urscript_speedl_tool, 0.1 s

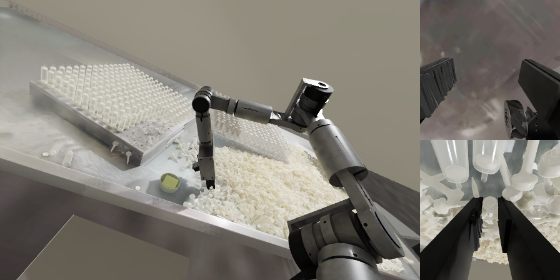R 208 458 517, 49 87 -1, 1 0 100, 17. L -436 905 -208, -20 95 24, 78 1 63, 72. Base. Head -46 41. Camera 478, 22 48 85, 91 -41 0

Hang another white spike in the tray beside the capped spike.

speedl(in_tool([-0.061, 0.005, -0.057, -0.02, -0.09, 0.03]), a=5) # right
rq_move(217) # right
speedl(in_tool([0.000, 0.000, 0.000, 0.00, 0.00, 0.00]), a=5) # left
rq_move(0) # left
set_base([0.000, 0.000, 0.00])
set_head([0.00, 0.00])
